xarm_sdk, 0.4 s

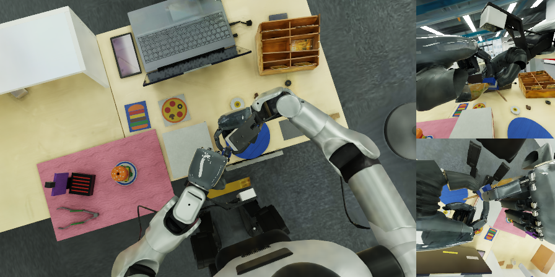R 353 -19 283, -75 45 -49, 57 81 -12, 24, tips 28 111 125, 18 142 135, 2 107 74, -20 110 78, -39 109 74. L 345 -10 294, 35 -38 -86, -75 43 -50, 16, tips 56 -116 111, 56 -140 128, 28 -105 68, 7 -114 72, -12 -119 68. Camera 348 44 1263, 6 -2 -100, -34 -94 0
right.set_servo_cartesian([353.3, -18.9, 282.9, -166.1, -59.9, 132.8])
right.set_gripper_position(225)
right.move_thumb(27.7, 110.7, 124.9)
right.move_index(18.1, 141.6, 134.9)
right.move_middle(2.0, 107.1, 74.2)
right.move_ring(-19.5, 110.1, 77.7)
right.move_little(-39.5, 108.7, 74.3)
left.set_servo_cartesian([344.9, -10.2, 293.7, -149.9, -7.7, -124.4])
left.set_gripper_position(144)
left.move_thumb(55.6, -116.2, 111.5)
left.move_index(56.0, -139.8, 127.8)
left.move_middle(28.4, -105.1, 67.5)
left.move_ring(7.3, -114.2, 72.0)
left.move_little(-12.4, -119.4, 68.1)

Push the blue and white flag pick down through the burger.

right.set_servo_cartesian([353.2, -18.8, 282.8, -166.0, -59.8, 132.7])
right.set_gripper_position(0)
right.move_thumb(27.7, 110.4, 125.1)
right.move_index(18.1, 141.5, 134.9)
left.set_servo_cartesian([345.0, -10.1, 292.5, -150.3, -7.7, -124.3])
left.set_gripper_position(0)
left.move_thumb(55.7, -118.0, 110.0)
left.move_index(55.3, -137.3, 127.2)
